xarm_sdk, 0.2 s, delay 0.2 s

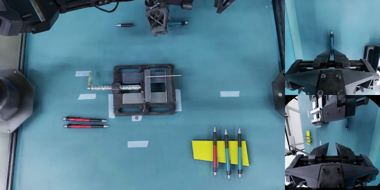R 236 -194 151, -48 32 -82, 86 1 -50, 26. L 258 -53 17, 0 -35 -94, -100 0 0, 7. Camera -156 1 782, 22 3 -98, -1 -100 -4
right.set_servo_cartesian([236.2, -194.0, 150.5, -148.5, -16.2, 81.2])
right.set_gripper_position(311)
left.set_servo_cartesian([257.9, -52.9, 16.5, 179.8, -20.5, -89.9])
left.set_gripper_position(90)

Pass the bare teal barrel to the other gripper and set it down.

right.set_servo_cartesian([236.3, -193.9, 150.5, -148.5, -16.2, 81.1])
right.set_gripper_position(322)
left.set_servo_cartesian([257.7, -53.1, 12.0, 179.7, -20.5, -89.9])
left.set_gripper_position(0)
